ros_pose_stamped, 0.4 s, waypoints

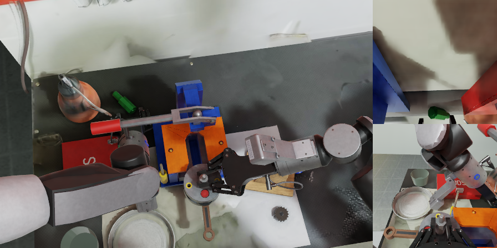R 354 -43 136, -1 92 -39, 100 1 0, 16. L 550 92 36, 73 5 -69, -6 100 0, 45. Camera 170 21 918, 36 -6 -93, -15 -99 0
right_pose: {position: {x: 0.3545, y: -0.0429, z: 0.1357}, orientation: {x: -0.589, y: -0.592, z: -0.388, w: 0.391}}
right_gripper: {position: 0.0160}
left_pose: {position: {x: 0.5496, y: 0.0920, z: 0.0356}, orientation: {x: -0.029, y: 0.917, z: 0.014, w: 0.397}}
left_gripper: {position: 0.0453}

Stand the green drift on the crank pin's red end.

right_pose: {position: {x: 0.4179, y: -0.0423, z: 0.1357}, orientation: {x: -0.589, y: -0.591, z: -0.388, w: 0.391}}
right_gripper: {position: 0.0002}
left_pose: {position: {x: 0.5497, y: 0.0920, z: 0.0356}, orientation: {x: -0.030, y: 0.918, z: 0.014, w: 0.396}}
left_gripper: {position: 0.0447}
